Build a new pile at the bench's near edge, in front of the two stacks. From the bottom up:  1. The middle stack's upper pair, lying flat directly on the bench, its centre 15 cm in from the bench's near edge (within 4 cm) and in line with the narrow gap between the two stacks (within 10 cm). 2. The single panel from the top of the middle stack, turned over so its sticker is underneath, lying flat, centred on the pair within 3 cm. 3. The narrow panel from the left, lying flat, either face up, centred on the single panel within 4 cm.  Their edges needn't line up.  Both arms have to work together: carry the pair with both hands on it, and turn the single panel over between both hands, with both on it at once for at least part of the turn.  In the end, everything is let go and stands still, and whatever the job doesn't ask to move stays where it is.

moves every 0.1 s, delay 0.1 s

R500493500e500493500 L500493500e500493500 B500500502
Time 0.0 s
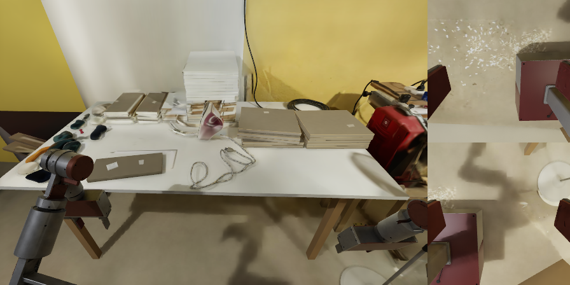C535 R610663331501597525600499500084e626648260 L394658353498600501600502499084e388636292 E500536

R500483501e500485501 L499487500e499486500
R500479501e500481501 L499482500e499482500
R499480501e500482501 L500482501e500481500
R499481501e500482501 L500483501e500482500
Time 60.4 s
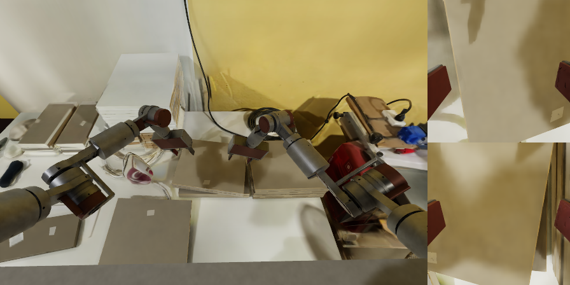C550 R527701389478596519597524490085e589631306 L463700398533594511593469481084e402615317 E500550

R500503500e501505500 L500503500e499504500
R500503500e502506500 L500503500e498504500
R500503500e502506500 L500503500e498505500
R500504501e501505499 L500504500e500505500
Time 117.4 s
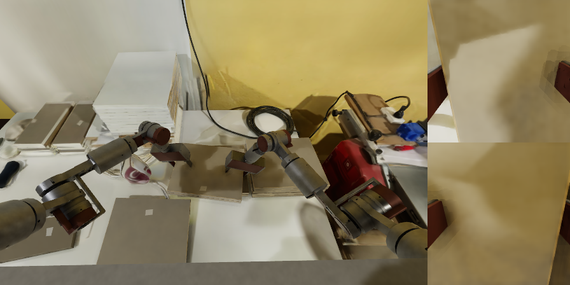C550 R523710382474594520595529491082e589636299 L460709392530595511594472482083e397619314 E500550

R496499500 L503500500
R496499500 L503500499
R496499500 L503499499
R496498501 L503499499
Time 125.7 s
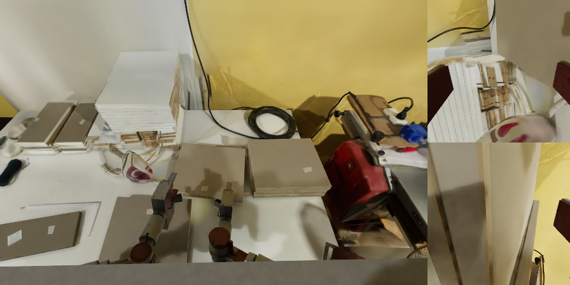C550 R518712358515537592505407537084e576653255 L461685355514534593495594467080e376652252 E500550

R501497507
R500493503e497501487
R500492500e496502484
R501491499
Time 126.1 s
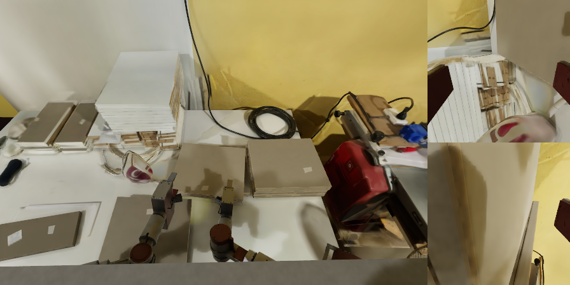C550 R519711361515537592504407536084e575652254 L461685355514534593495594467080e376652252 E500550

R500490500
R500489501
R500487502
R500486502
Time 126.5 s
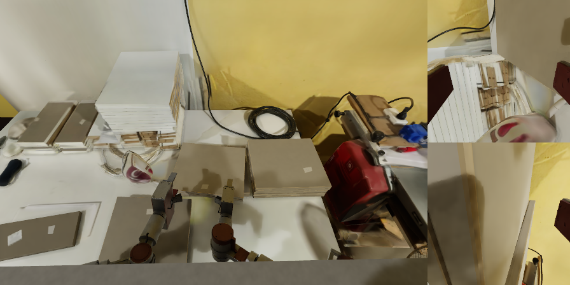C550 R519707360515537592504407537085e575653252 L461685355514534593495594467080e376652252 E500550

R500483502
R501481503
R501480504
R501480504
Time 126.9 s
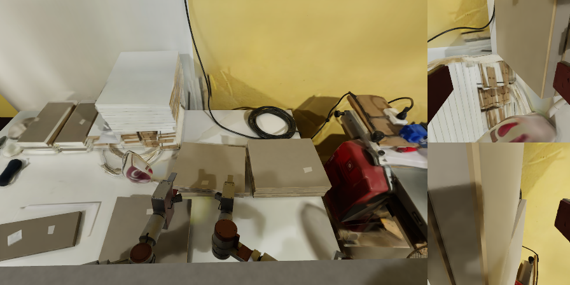C550 R519700361515537592504407537085e577653251 L461685355514534593495594467080e376652252 E500550

R500480505
R500480505
R501481505
R501482506
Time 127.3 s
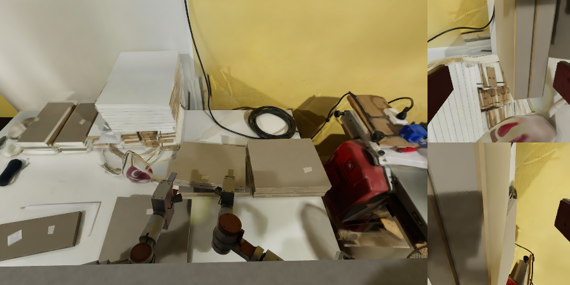C550 R519692363515537592504407537085e578654251 L461685355514534593495594467080e376652252 E500550

R500486505
R500490504e505500509
R500495502e505501508
R500497502
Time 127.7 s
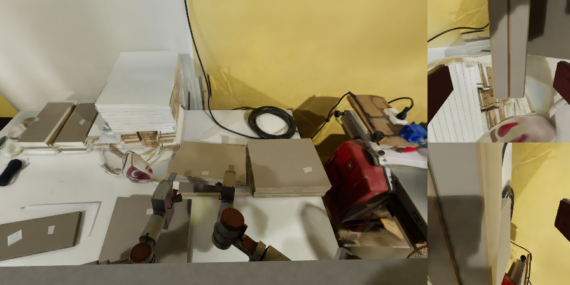C550 R520687365515537591505407537085e579654253 L461685355514534593495594467080e376652252 E500550

hold
hold
L503503504
L506506508
L506507510500499500500e518508487
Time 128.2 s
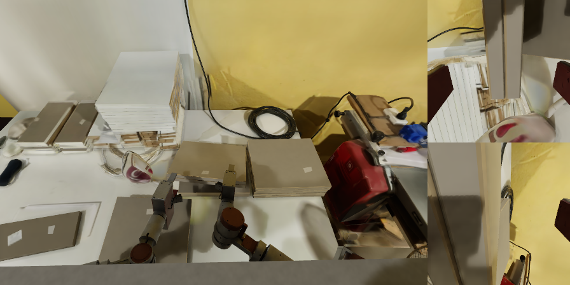C550 R520686365515537592505407537085e579654254 L461686355514534593495594466080e377652251 E500550

L505507512e522509482
L506508509
L505506509
L504505511e517505490
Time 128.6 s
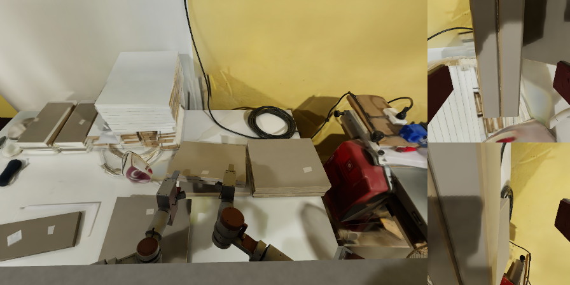C550 R516686365515537592505407537085e575654254 L460689360513534593496594466080e380654249 E500550

L503505513e520506486
L503506511
L503505510
L501503506e511503494
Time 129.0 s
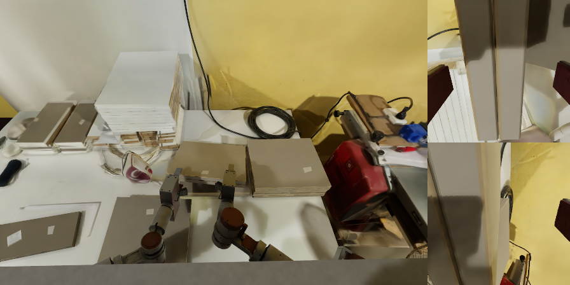C550 R516686365515537592505407537085e575654254 L461691365513534593496594466080e386656247 E500550

L501502507e512503493
L502504507
L502503508
L501503507
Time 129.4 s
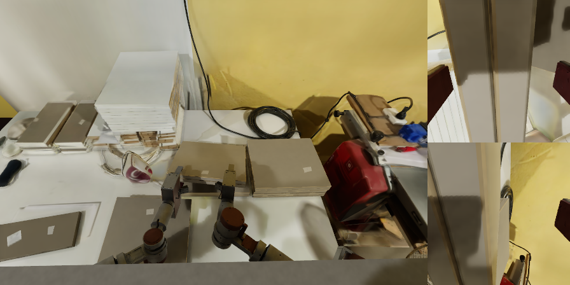C550 R516686365515537592505407537085e575654254 L462692368513534593496594466080e389656246 E500550

L501502507
L501502506e508501498
L501502505e509502497
L501500504
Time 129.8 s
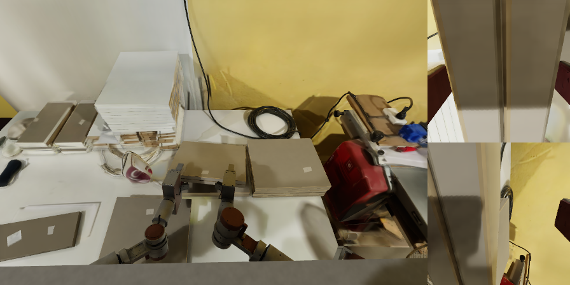C550 R516686365515537592505407537085e575654254 L462692372513534593496594467080e391656248 E500550

L501501503
L501502504
L501502504
L501501503
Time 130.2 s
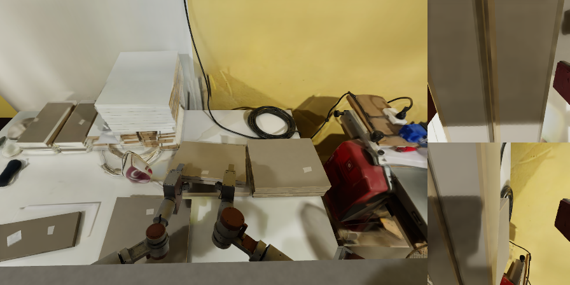C550 R516686365515537592505407537085e575654254 L463694372513534593496594466080e392656248 E500550

L500501503
L500501503
L501501503
L501501503
